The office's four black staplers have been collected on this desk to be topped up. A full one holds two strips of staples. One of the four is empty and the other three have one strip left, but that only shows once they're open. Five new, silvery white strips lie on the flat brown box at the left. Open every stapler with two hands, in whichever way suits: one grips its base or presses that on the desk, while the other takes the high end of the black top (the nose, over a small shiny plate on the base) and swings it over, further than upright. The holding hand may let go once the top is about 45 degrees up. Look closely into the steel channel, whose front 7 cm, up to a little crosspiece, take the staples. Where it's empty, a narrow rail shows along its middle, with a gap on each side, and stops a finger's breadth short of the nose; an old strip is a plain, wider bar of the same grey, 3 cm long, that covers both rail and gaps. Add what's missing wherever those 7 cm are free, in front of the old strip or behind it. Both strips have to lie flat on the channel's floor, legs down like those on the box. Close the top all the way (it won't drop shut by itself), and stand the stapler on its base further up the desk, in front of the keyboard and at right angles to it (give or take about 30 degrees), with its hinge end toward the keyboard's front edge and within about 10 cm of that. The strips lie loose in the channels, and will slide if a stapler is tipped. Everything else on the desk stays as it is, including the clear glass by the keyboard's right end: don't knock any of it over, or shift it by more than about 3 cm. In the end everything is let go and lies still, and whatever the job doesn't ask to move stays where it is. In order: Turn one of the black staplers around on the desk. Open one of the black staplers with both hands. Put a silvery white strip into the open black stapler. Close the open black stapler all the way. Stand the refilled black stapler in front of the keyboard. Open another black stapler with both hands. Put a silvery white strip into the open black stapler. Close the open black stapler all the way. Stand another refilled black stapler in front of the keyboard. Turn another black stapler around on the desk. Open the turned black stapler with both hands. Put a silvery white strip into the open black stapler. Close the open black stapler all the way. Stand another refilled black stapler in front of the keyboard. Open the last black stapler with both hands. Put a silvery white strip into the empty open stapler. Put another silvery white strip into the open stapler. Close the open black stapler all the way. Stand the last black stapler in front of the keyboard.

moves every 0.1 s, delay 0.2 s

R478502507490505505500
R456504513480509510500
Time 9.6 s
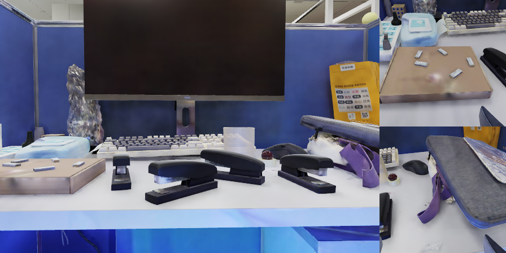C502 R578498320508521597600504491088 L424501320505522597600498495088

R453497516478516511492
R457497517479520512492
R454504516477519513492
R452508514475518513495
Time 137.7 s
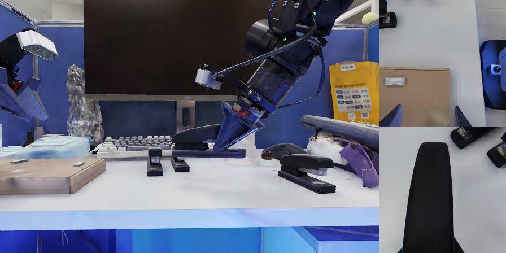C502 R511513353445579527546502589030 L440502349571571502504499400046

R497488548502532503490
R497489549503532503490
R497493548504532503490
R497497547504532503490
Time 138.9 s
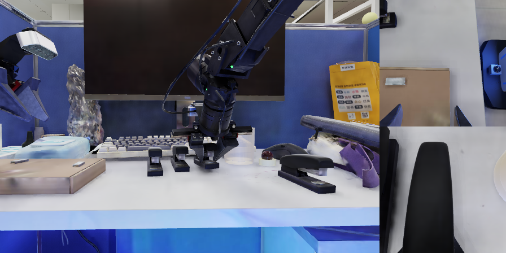C502 R508527388488580559598499521030 L440502349571571502504499400046

R500500506503501501490
R500501504
R500500503
R500499503
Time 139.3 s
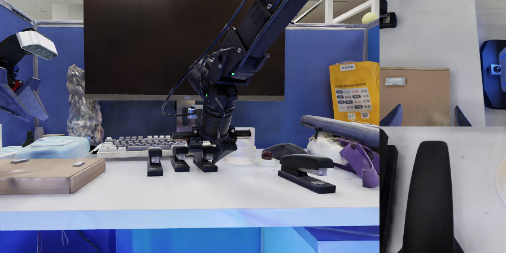C502 R507528389488578561598499521031 L440502349571571502504499400046

R500499503
R500499503
R500499503
R501499502
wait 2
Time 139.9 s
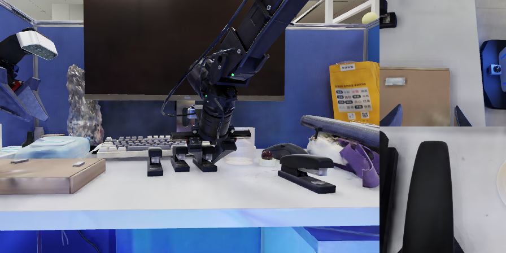C502 R507528390487578562598500520031 L440502349571571502504499400046

R501499501501500500514
R501499501501500500511
R501499501501500500508
R499498500
R498498500
R499498500
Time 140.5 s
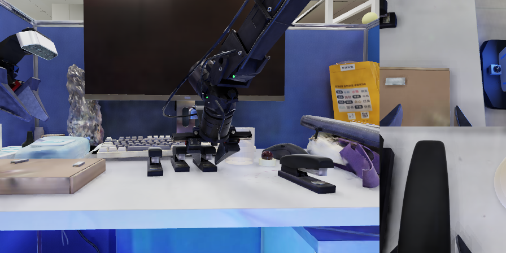C502 R508529390488577562598499520040 L440502349571571502504499400046

R500488498
R500478496
R500464493
R501456492
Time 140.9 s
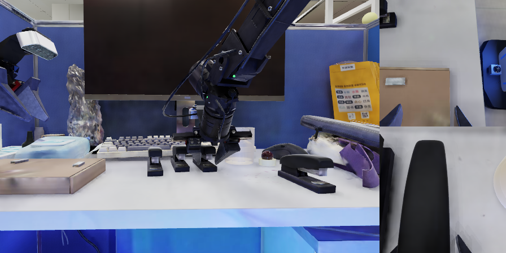C502 R508526390488577562598499520040 L440502349571571502504499400046

R512457477
R524462462
R534475453500500500506
R537486451501500500506
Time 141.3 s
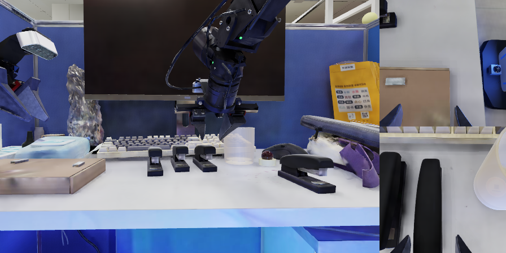C502 R512511382488577563598500520040 L440502349571571502504499400046

R539493452503500501506
R538494453504499502500
R537496455504499502505
R537499455503499502500
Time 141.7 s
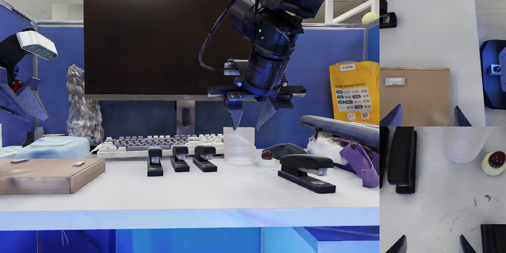C502 R529507361489576564598499519048 L440502349571571502504499400046

R538504455503499502505
R539507455503498501500
R530510468502498501505
R521511480
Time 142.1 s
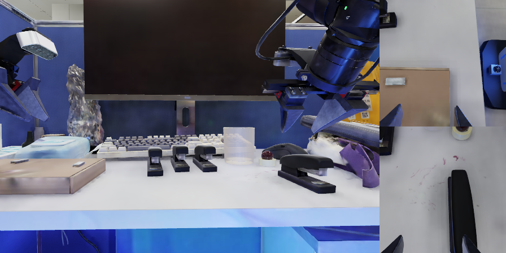C502 R545509343488573567598500518054 L440502349571571502504499400046

R509507492
R501502498
R497499501
R498500500
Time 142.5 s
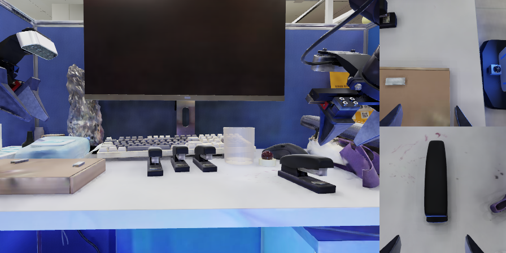C502 R551511338487573567598500518057 L440502349571571502504499400046

R498500499
R498500499
hold
hold
hold
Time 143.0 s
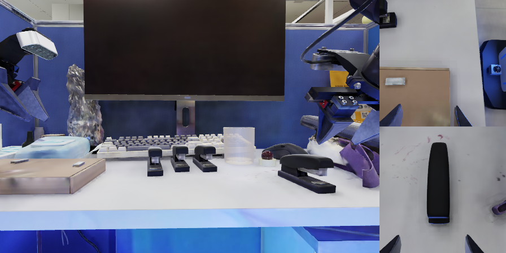C502 R551511338486573567598501519057 L440502349571571502504499400046

hold
R499509510
R498518519501500499500
R498521525501500499493
R497518527502500499493
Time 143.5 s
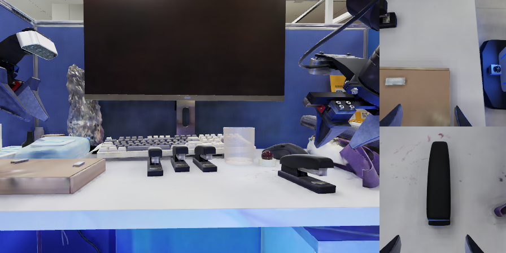C502 R550515340486574566598501519057 L440502349571571502504499400046

R498511521502500500492
R498506513502500500495
R499501507502500500487
R500500504501500500489
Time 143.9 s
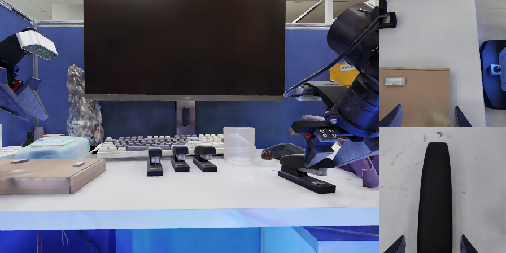C502 R550522347487573567598500520047 L440502349571571502504499400046

R500499502501500500494
hold
hold
hold
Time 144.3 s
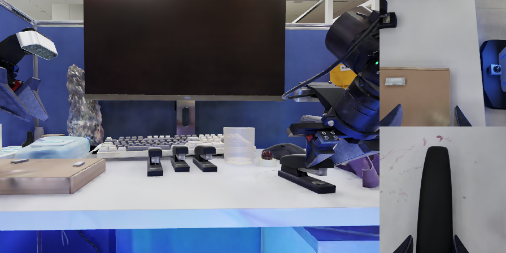C502 R549521348487572568598499520036 L440502349571571502504499400046

R500500501500500500464
R500500501500500500464
R500500500500500500474
R500500500500500500474
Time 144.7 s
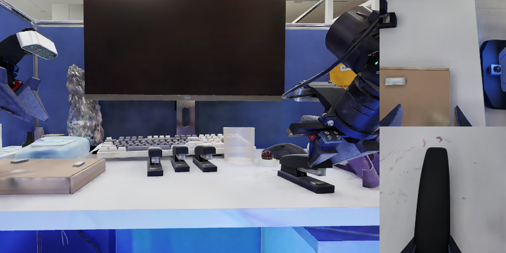C502 R549521348487572568598499520027 L440502349571571502504499400046

R500500500500500500474
hold
R499500500500499500490
R496500499500496500490
R495500499500494500490
R492500498499492500490
R489500497499491500490
R487500496499488500490
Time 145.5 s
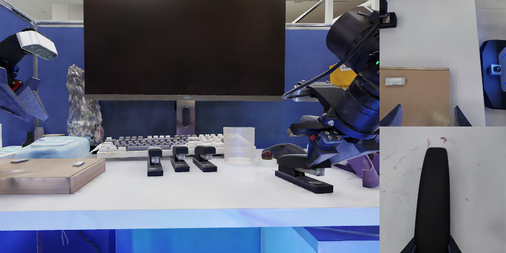C502 R548521348483572567597499525027 L440502349571571502504499400046

R486500495500487500490
R484500495500485500490
R483500495500484500490
R481500494499482501490
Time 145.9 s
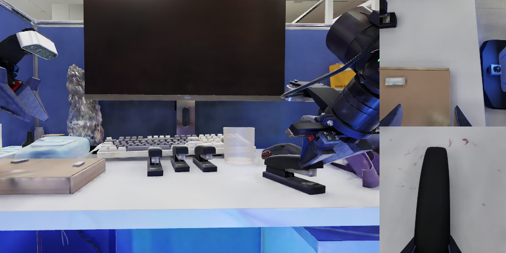C502 R544521347474573564592499539027 L440502349571571502504499400046

R481500493499481501490
R480500492499480501490
R479500492499480500490
R478500492499479500490
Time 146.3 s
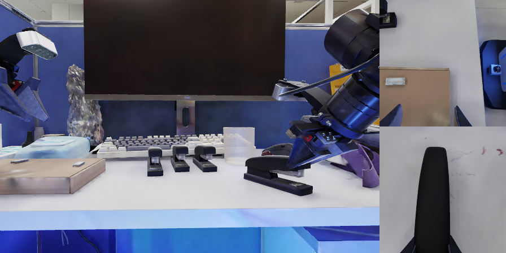C502 R538521345460573556581499559027 L440502349571571502504499400046

R479500491499479501490
R478500490499479501490
R478500490499479501490
R479500490499479501490 L511502500500502500500
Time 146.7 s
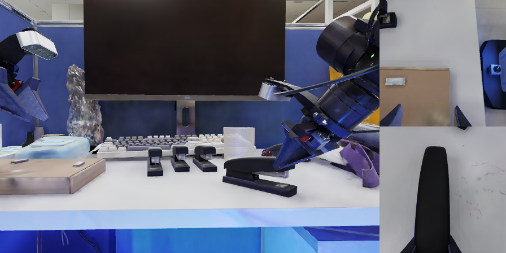C502 R532521343448573545565499576027 L440502349571571502504499400046

R480500490498479501490 L522504500
R480500489498481501490 L539507499500504500500
R481500488498482501490 L548509500500505500500
R483500489498483501490 L551510500500505500500
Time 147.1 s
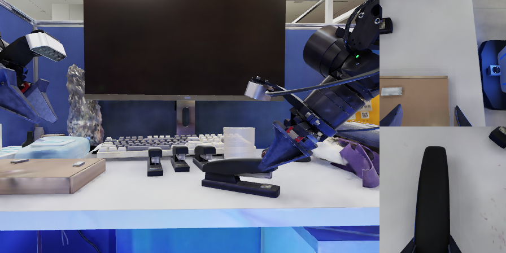C502 R526521342440573531545499589027 L447503348570571499500499400046

R484500490498484501490 L550512501500505500500
R486500490498486501490 L549515501499504500500
R487500489498487502490 L550517500499504501500
R490500490497490502490 L548520499500505501500
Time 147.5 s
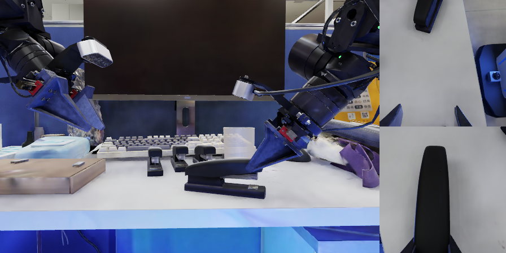C502 R521522340435574519527499596027 L468507347571570493491500400046

R491499490497491502490 L547523500500505501500
R493500491497494501490 L535523501500503501500
R494500492497495501490 L525519502501502501500
R496500493497497502490 L512511503
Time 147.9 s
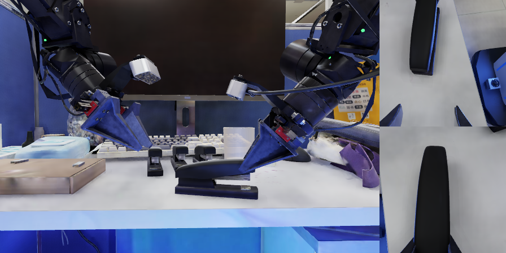C502 R519522339434574513518499598027 L486514345570570487483498402046

R497500493497498502490 L503507503
R498499494497499502490 L500503503
R498499494497499502490 L500503502
R497499494497499502490 L500503502
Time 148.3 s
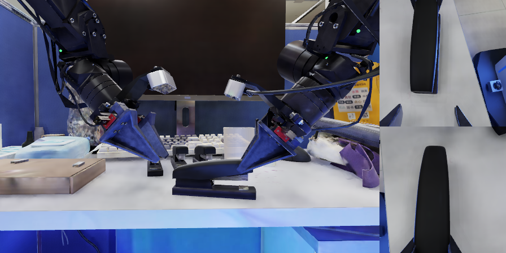C502 R518522339434574512516499599027 L489516345570570487482499402046

R498500495 L500503502
R499500497 L500503502
R499500498 L500502501
hold
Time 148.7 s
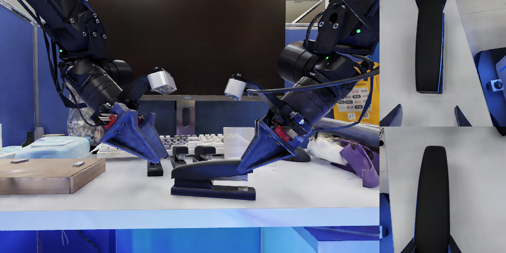C502 R518521338432573510516501599027 L489517346569571487483499402046

hold
hold
L508507499
L516515497501499500500
L520521495
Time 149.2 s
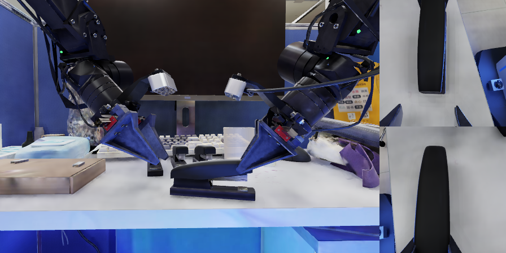C502 R518521338432573509515501599027 L489518346569571488483500402046

L520521497
L514515499
L508510500501499500500
L503504500501499500494
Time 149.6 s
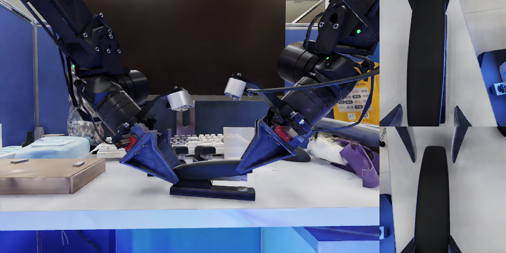C502 R518521338432573509515502599027 L497525344569571488483500401046

L501502500501500500494
hold
hold
hold
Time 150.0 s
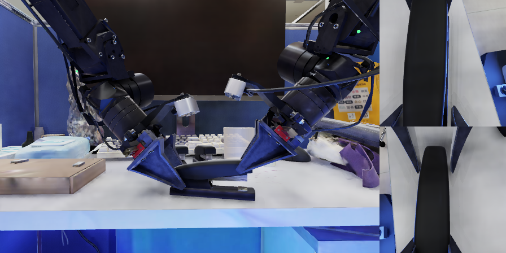C502 R518521338432573509516502599027 L498526344569571489483501401041

hold
L499501500500500500475
L499501500500500500475
L500500500500500500486
L500500500500500500486
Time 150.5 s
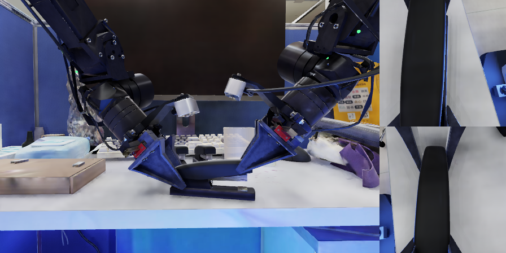C502 R518521338432573510516502599027 L498526344569571489483501401030

L499500501500500500486
R499496500501499502506
R497493500501499504500
R493486500502499510500
R490478501503499515500
R484471503504499520500
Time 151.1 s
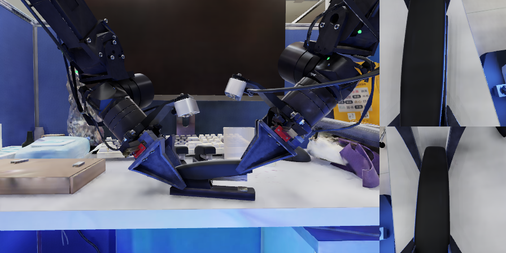C502 R518521338431571510516502599027 L498526344569571489483501401030

R479465505505498522500
R476464505505498524500
R474465504504498524500 L503499500
R472467503504497524500 L504499499
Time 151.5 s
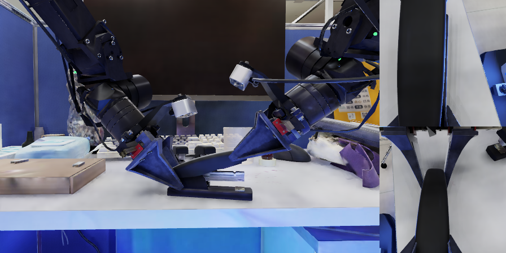C502 R513515339419557514518500598027 L496526344569572489484501401030

R472470503504497522500 L504499499
R477479502503497517500 L504499498
R482485501502498513500 L504499498
R489491500501499507500 L502499498
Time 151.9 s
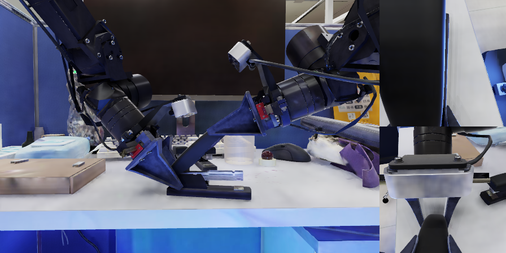C502 R504507341407534516516499599027 L497526345569572490484502401031

R494495500500499503500
R497496500
R497497500
R498497500
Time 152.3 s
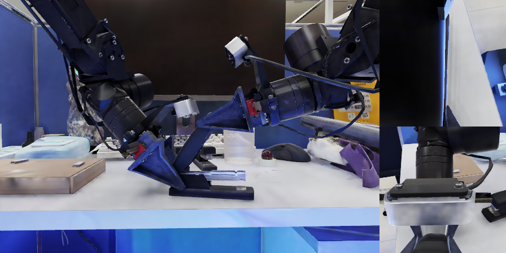C502 R502505341405529515516499599027 L497526344569572490483502401031

R498497500
R498498499
R499498500
R499498500
hold
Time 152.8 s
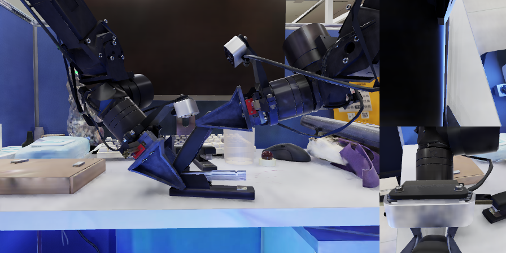C502 R502505341405528515516500599027 L497526344569571489483501401031

hold
hold
hold
R500499500501500501490 L500500501500500500516
L500500501500500500516
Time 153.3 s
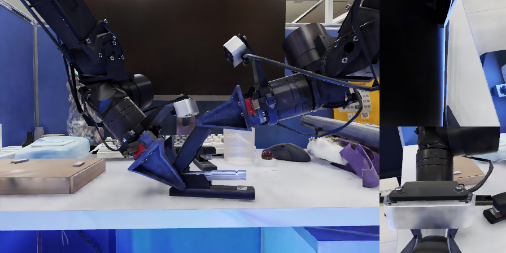C502 R502505341405528515515500599027 L498526344569571489483501401030

L499500501500500500511
R503500505 L499501501
R502501504 L499501501
R502501503 L499501501
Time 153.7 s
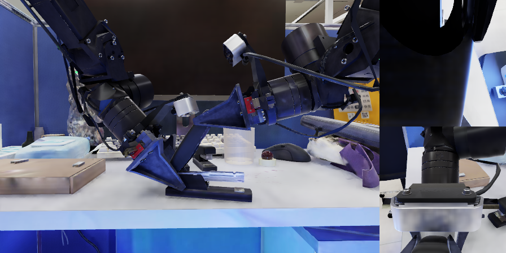C502 R501504340404527512513501599027 L498526344570570489483501401045

R502501503 L499502501
R498499503499501495490 L490493502
R494498503498501490490 L482485502
R489497502497501483490 L471472504
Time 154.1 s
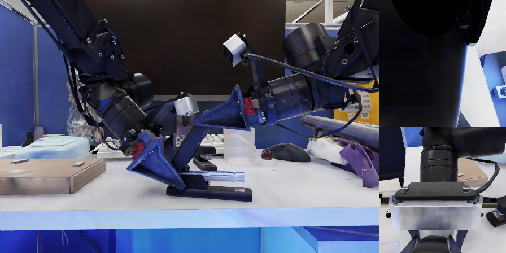C502 R501505341405529514515501599027 L497526344570571488483500401045

R485498500496500478490 L466462505
R485500500495500475490 L458466506498492503500
R486503500495500474490 L452475507495484507500
R487506499494500474490 L450486511492475511500
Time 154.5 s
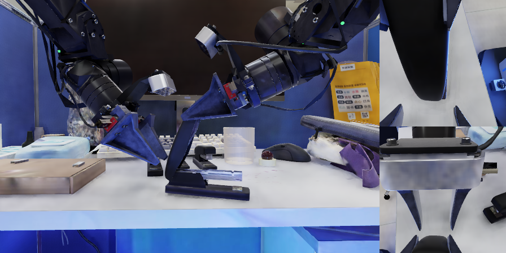C502 R495502343415551513516500599027 L484514348569572492488500401045

R488509498494500474490 L450493511489470514500
R488510498494500474490 L451496512489468514500
R488510498494500473490 L450497513489467514500
R490511498494501473490 L449498514489467514494
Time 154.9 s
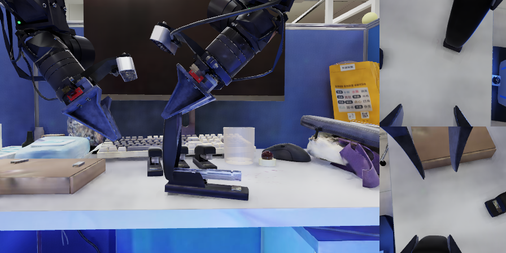C502 R489503344435576510515500599027 L465509353558581506523491403045

R492511497494501473490 L449498514489467515495
R496510496494501478490 L449498515489467515493
R500509495495501482490 L449501515489467515495
R503506496496501488490 L449505514489467514493
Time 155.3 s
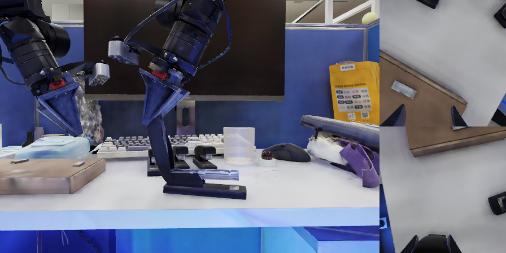C502 R483505345461592506515500599027 L445508359538591516562488423038

R505503497497501492490 L449505514489467514495
R506502496498501495524 L450507516489466515493
R505501496499500497524 L451510516489466515495
R504501496499500498515 L461514514491476511500
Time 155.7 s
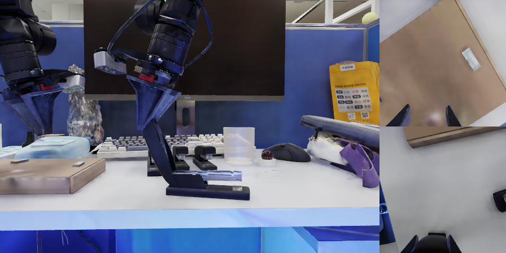C502 R483507345470595503516501599034 L426509366515598515590493456030

R504501496 L472516513494485507500
R515490495 L485510507497493504500
R525480493499500500500 L494503501499497503500
R542471492500500503505 L498499499
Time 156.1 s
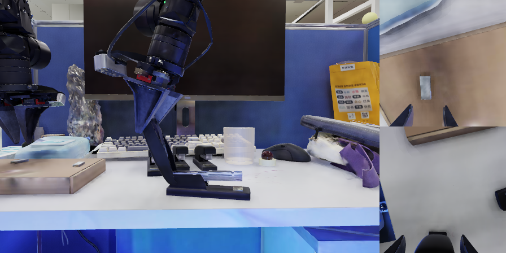C502 R484507344471596502515502599049 L415514371503600508598499478028

R554469490500500505505 L498498500
R547476492500499505505 L498499500
R534484493500498504500 L498499499
R516495494499497502500 L499499499
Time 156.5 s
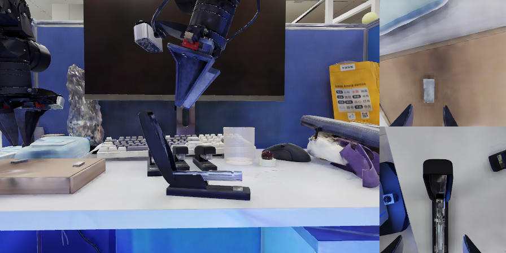C502 R503495342467594504518502598054 L415514371502600508598499479028

R505499496 L499499500
R500501496
R500501497
R499500497
